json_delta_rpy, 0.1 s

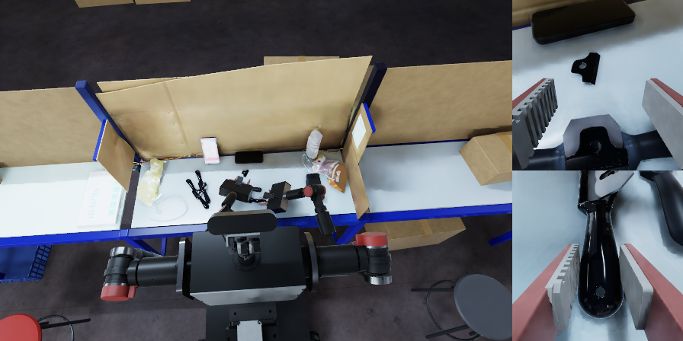R 400 -67 18, 21 67 -71, 96 -29 1, 24. L 507 22 53, 78 -28 -57, -36 -93 -3, 54. Camera -181 -31 1321, 50 -1 -86, -6 -100 -2

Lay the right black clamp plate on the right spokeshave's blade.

{"right": {"grip": 0.00}, "left": {"position": {"x": 18.0, "y": 1.3, "z": -1.6}, "rotation": {"roll": 2.4, "pitch": 6.2, "yaw": -1.9}, "grip": 0.77}}
